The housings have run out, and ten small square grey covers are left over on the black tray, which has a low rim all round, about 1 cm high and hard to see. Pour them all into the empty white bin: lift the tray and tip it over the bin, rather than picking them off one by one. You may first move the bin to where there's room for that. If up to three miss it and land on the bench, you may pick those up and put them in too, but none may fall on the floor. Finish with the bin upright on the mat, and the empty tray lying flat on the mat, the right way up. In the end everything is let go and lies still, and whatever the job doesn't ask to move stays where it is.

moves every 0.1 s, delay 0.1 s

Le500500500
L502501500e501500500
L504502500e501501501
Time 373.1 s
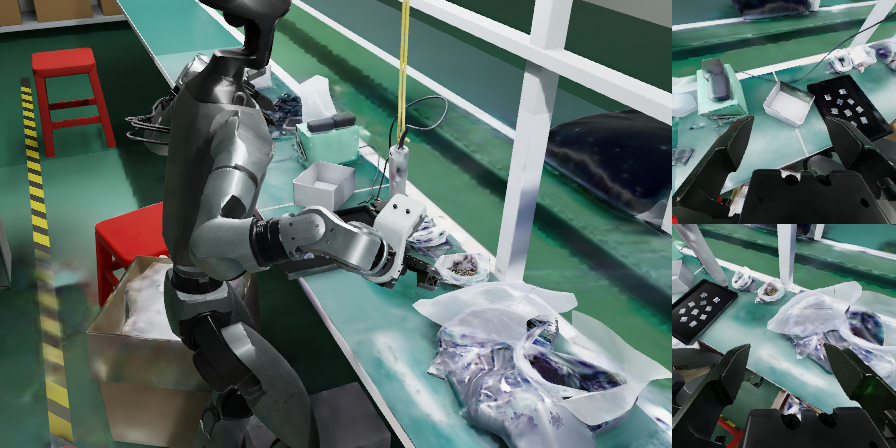C530 R525640455548561563577505436082e460620440 L467640599581559500503496400082e410638574

L507504500501501500500e502501501
L509505499e502501501
L511506499e502501501
L514506498501502499500e503502502
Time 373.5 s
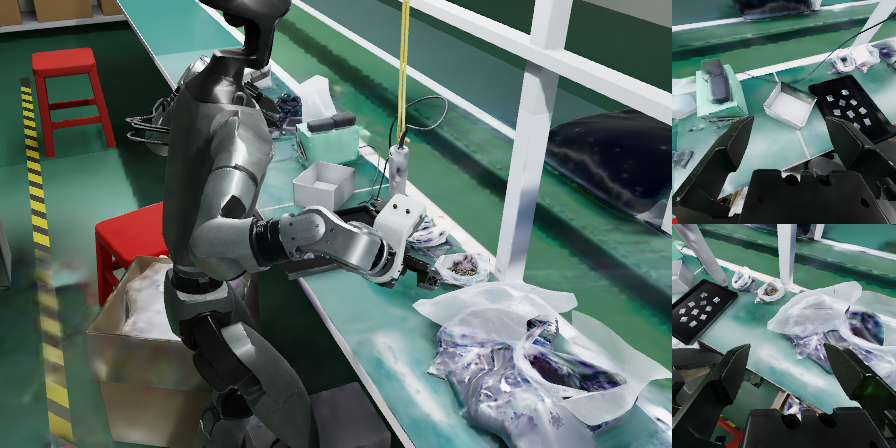C530 R525640455548561563577505436082e460620440 L469641599580559501503497400082e411638574

L516507497502503499500e504502502
L518507497502503499500e504502502
L519508496502502499500e505502502
L521508494502502498500e505503503
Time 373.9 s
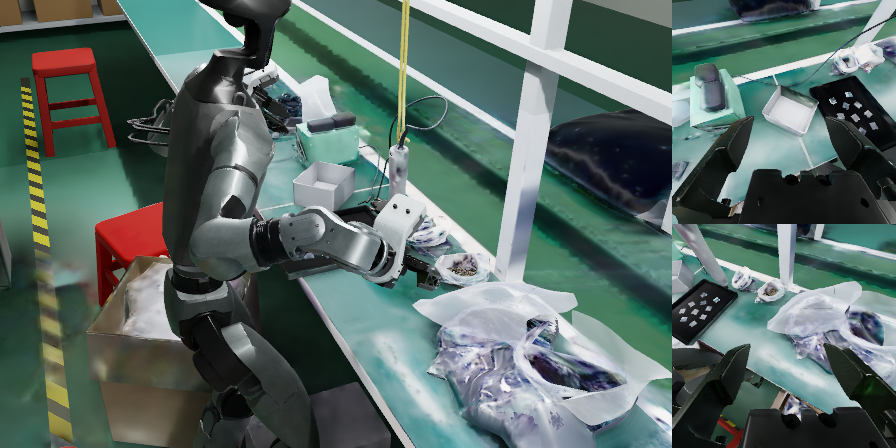C530 R525640455548561563577505436082e460620440 L474644599581559501502499400082e412639575

L523508493502502498500e506503502
L524508490502503497500e506503503
L525508489501502497500e506503503
L526507487501502497500e507503503
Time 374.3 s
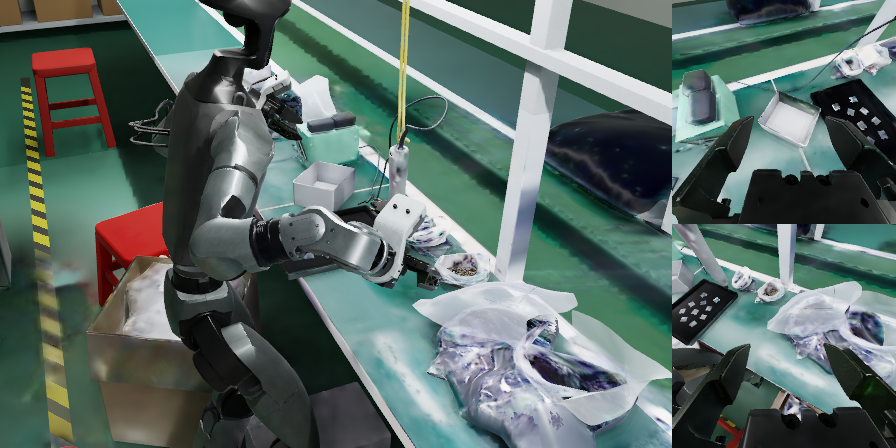C530 R525640455548561563577505436082e460620440 L481647598582557502501501400082e414640576

L526507485500501497500e508503504
L525507484500501497500e507503503
L524506482499501496500e507503503
L523505481498500496500e507503503
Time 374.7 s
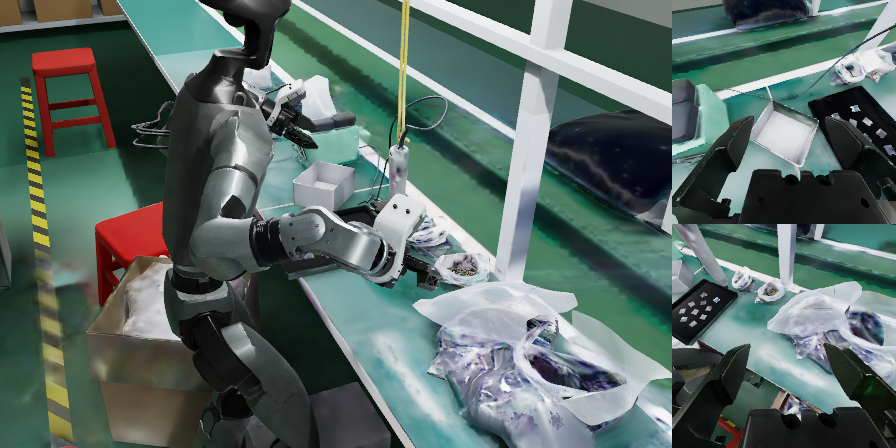C530 R525640455548561563577505436082e460620440 L490650594584555502502501400082e417641576

L522505480498500497500e508503503
L521506479497499498500e509503503
L518507478497498499500e508502503
L516507477496498499500e507502503
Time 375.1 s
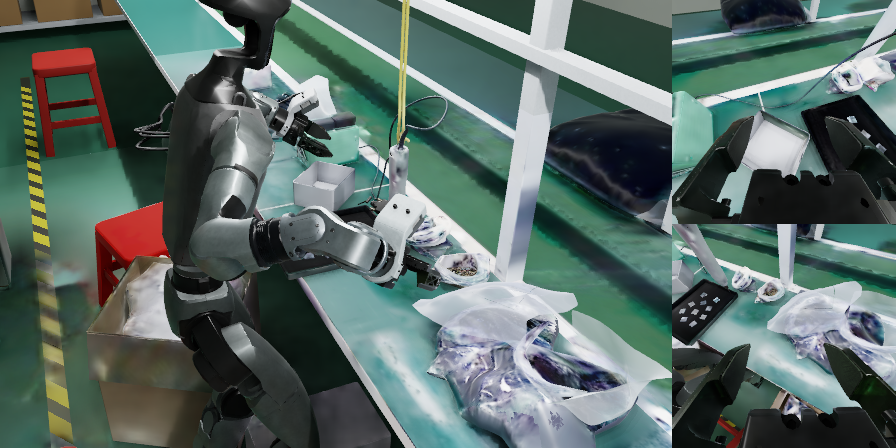C530 R525640455548561563577505436082e460620440 L497653588585552504504500400082e419642577

L513507476495498500500e508502502
L511507477495497501500e508503502
L508509477495497502500e508503502
L506509477495497504500e508502502
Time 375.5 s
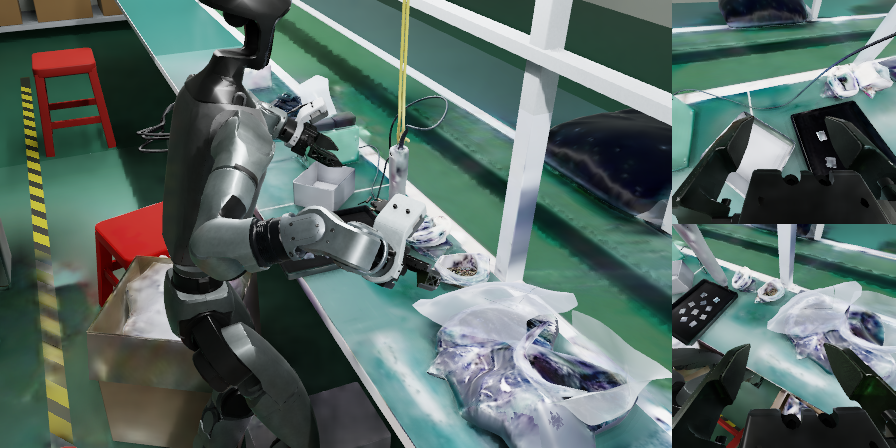C530 R525640455548561563577505436082e460620440 L501656581584553505509495401082e422643578

L503510478495497505500e508502502
L500510478496497506500e508502502
L497511479496497507500e506502501
L496510479496497507500e507502501
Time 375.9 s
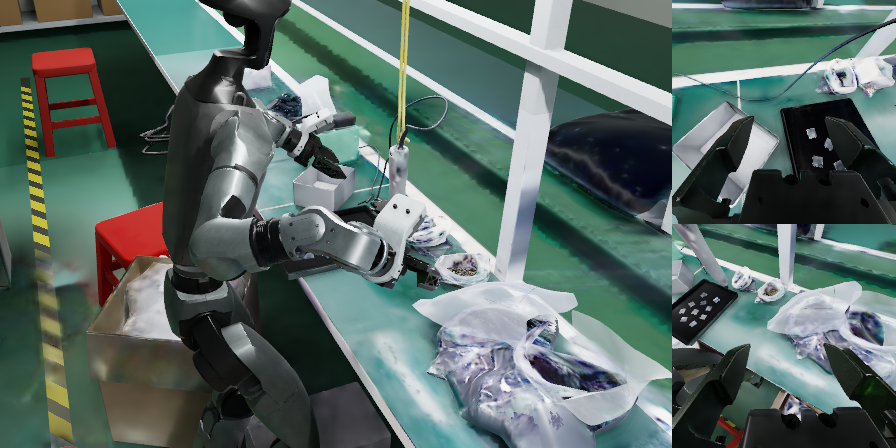C530 R525640455548561563577505436082e460620440 L501660575580559508515492402082e425644578

L494510480497497507500e506501501
L492511482498498508500e505501501
L491510483498499508500e506501502
L490508484499499508500e506501502
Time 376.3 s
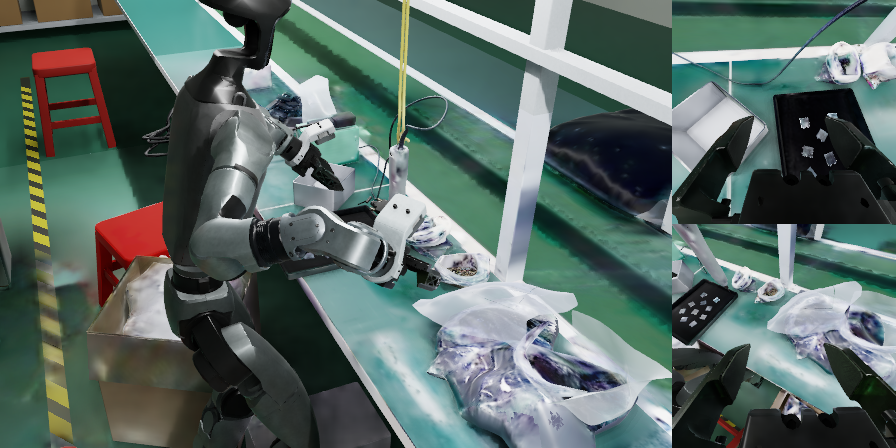C530 R525640455548561563577505436082e460620440 L499664570574567510521491403082e426645578

L490508486499499508500e506501502
L490507487499500508500e506501501
L490506488500500508500e505501501
L490505490500500507500e505501501
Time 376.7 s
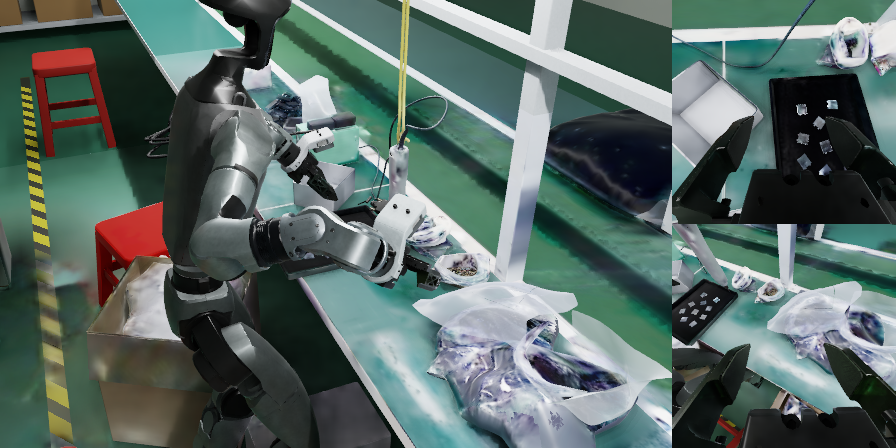C530 R525640455548561563577505436082e460620440 L495668566566574512524494403082e428645579

L491504491500500506500e503500501
L493503493500501504500e502500501
L496501494500501503500e502500501
L498500495e502500501
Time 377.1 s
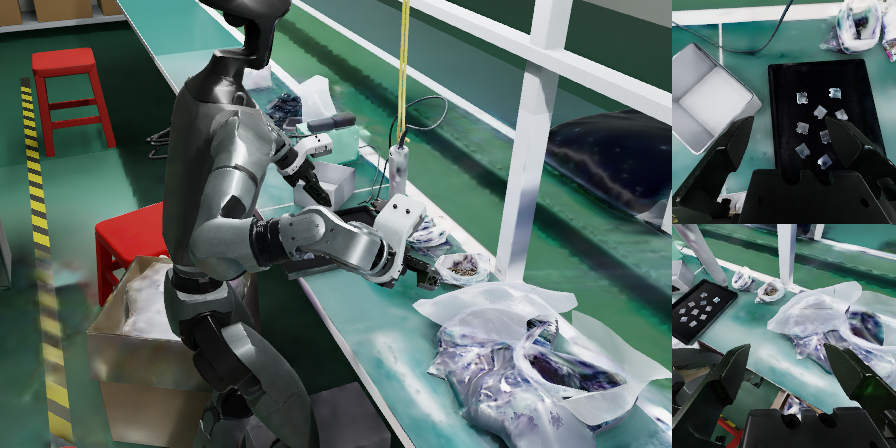C530 R525640455548561563577505436082e460620440 L492670565560579513526496403082e429645579

L499499496e502500501
L500498497
L500498498
L500498498
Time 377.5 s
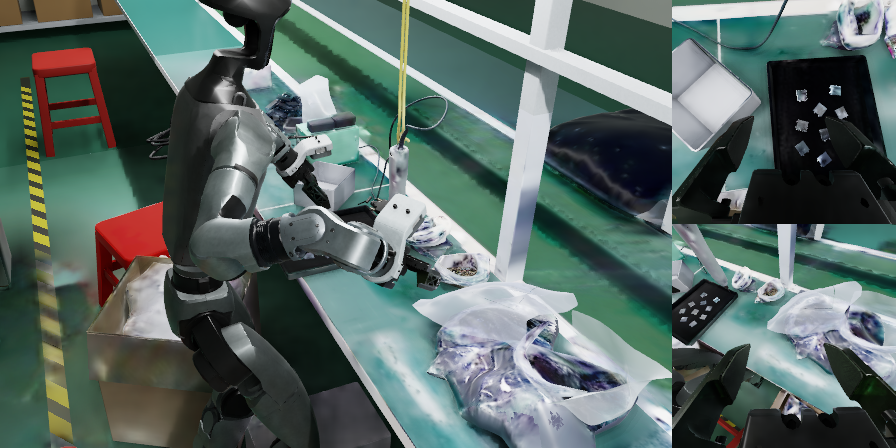C530 R525640455548561563577505436082e460620440 L492670564559580513526497403082e429645579

L501498498
L501498498
L500499498
hold
hold
